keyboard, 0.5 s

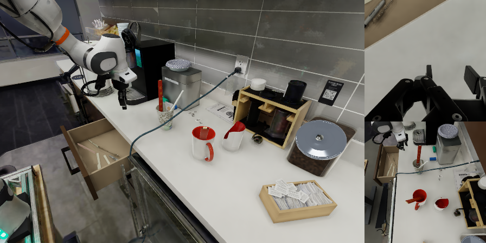R -301 442 828, -7 98 16, -17 -17 97, 48. Camera 722, 0 55 83, 100 -1 0

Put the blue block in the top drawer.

> d131 r11 w49 k10 q17 l17 x1
